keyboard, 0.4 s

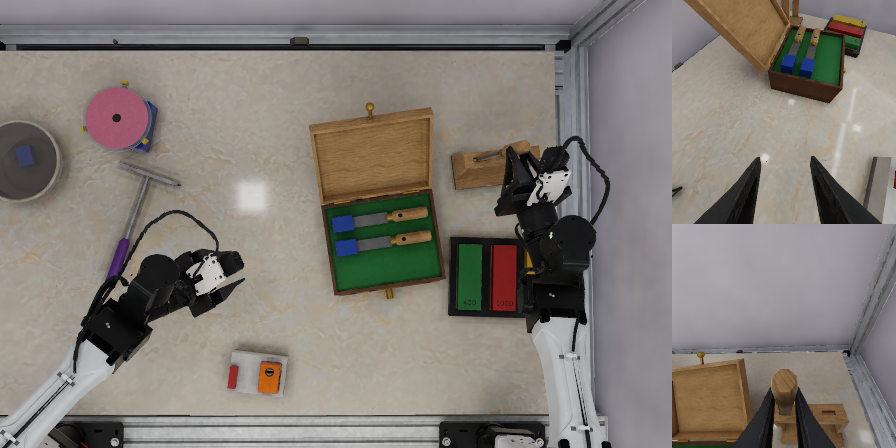R 293 988 157, -19 27 94, 97 20 14, 20. L -172 1103 -26, 69 65 32, 44 -2 -90, 49. Camera 1230, 1 100 5, 100 -1 0

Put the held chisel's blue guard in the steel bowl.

R> a4 f1 s1 l2 x20 L> d20 f1 s10 i1 e4 l1
